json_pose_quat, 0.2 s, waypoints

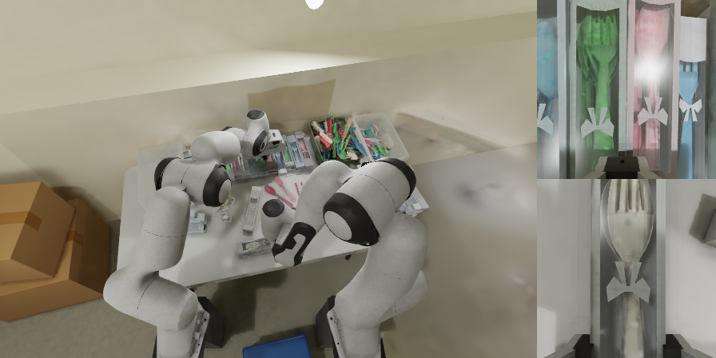R 265 -25 50, 0 0 -100, 98 19 0, 37. L 671 9 64, 1 -10 -99, 20 -97 10, 0. Camera -164 -18 1148, 55 1 -84, -1 -100 -2
{"right": {"position": [0.265, -0.025, 0.050], "rotation": [0.002, 0.636, 0.772, 0.001], "gripper": 0.037}, "left": {"position": [0.671, 0.009, 0.064], "rotation": [0.052, 0.994, 0.101, 0.002], "gripper": 0.000}}

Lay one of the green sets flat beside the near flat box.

{"right": {"position": [0.264, -0.027, 0.048], "rotation": [0.001, 0.638, 0.770, -0.001], "gripper": 0.000}, "left": {"position": [0.669, 0.010, 0.066], "rotation": [0.052, 0.994, 0.099, 0.001]}}
